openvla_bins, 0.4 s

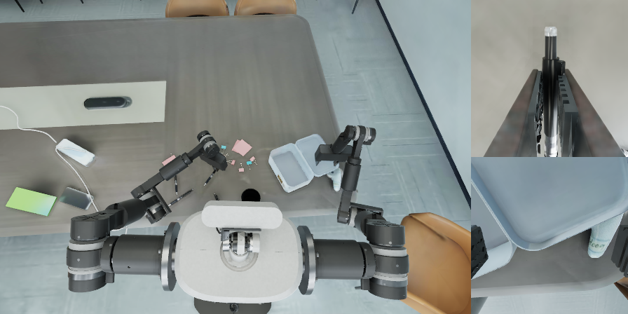R 432 28 1340, -2 44 90, 100 3 1, 80. L -95 55 1414, 13 49 86, 83 42 -37, 9. Camera 1345, 2 -46 -89

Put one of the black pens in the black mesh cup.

128 128 128 128 128 128 255 164 143 84 126 178 149 0
